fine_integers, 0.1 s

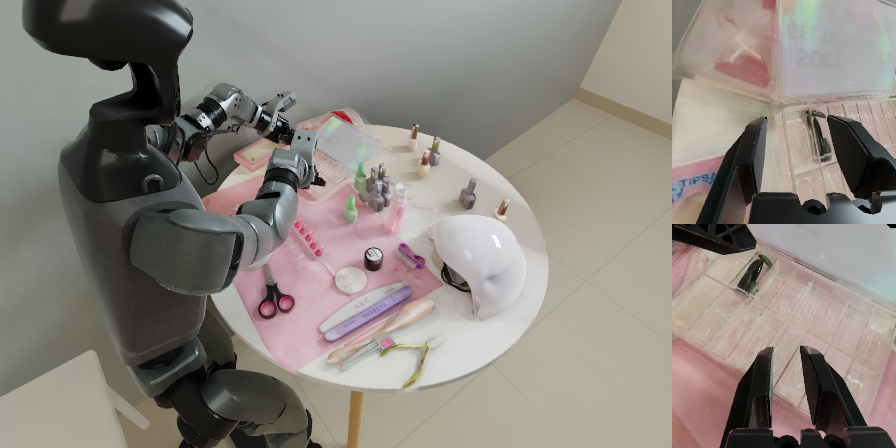R 351 144 24, 57 45 -69, 61 -79 -1, 19. L 400 246 35, 68 -32 -66, -5 -92 39, 45. Camera -37 -431 626, 42 52 -74, 78 -63 0
35101,14390,2434,-25300,-8518,-10742,1877,39965,24622,3500,25506,1339,10191,4487

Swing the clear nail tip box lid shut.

32873,13521,233,-26009,-9181,-9484,1984,40338,24587,4177,25399,1270,10373,4508
